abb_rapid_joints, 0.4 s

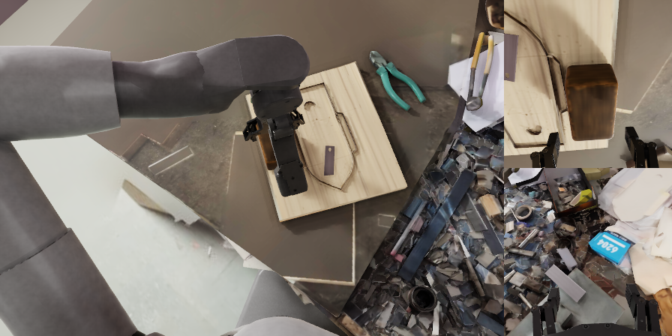R joints -46 61 64 -87 35 30 71, 360 -537 139, 71 40 -58, 48 -88 -2, 72. L joints -135 40 135 -112 -17 6 -70, 402 200 96, 17 13 -98, -60 80 0, 72. Camera 137 51 702, 28 24 -93, 38 -92 -13
T_ROB_R: MoveAbsJ [-45.7,61.2,64.4,-87.4,34.6,30.4,71.2], vmax, fine, tool0;
T_ROB_R: g_MoveTo 72.4;
T_ROB_L: MoveAbsJ [-135.3,39.7,134.5,-112.0,-17.3,5.6,-69.8], vmax, fine, tool0;
T_ROB_L: g_MoveTo 72.4;

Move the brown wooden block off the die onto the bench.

T_ROB_L: MoveAbsJ [-130.8,38.7,136.5,-112.9,-14.4,8.3,-65.1], vmax, fine, tool0;
